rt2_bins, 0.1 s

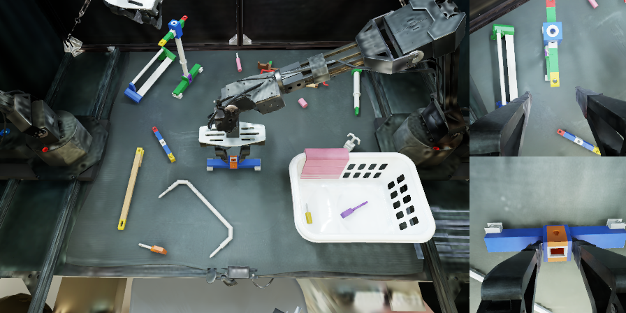R -45 16 39, 0 0 -100, 1 -100 0, 26. L 193 209 267, 45 -21 -87, -43 -90 0, 42. Camera -399 -5 674, 50 2 -87, 1 -100 -2

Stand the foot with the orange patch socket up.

0 128 128 128 128 128 128 255 128 128 128 128 128 128 83
